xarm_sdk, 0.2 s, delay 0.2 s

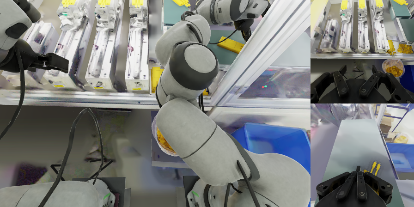R 665 -493 221, -7 -60 -80, -100 8 3, 0. L 349 290 381, 46 1 -89, -3 -100 -3, 88. Camera 49 0 719, 48 -3 -88, -2 -100 2
right.set_servo_cartesian([664.5, -493.0, 221.4, 177.6, -37.0, -93.1])
right.set_gripper_position(2)
left.set_servo_cartesian([349.5, 289.5, 381.1, -178.1, -27.6, -2.6])
left.set_gripper_position(850)

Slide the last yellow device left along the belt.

right.set_servo_cartesian([611.3, -465.5, 220.7, 179.6, -36.9, -102.8])
right.set_gripper_position(3)
